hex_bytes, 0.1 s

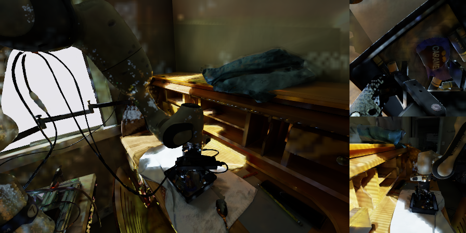R 47 498 453, 0 100 -1, -100 0 3, 58. Camera 532, -2 39 92, 100 6 0

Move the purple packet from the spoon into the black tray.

8038026ED8017F87FE372
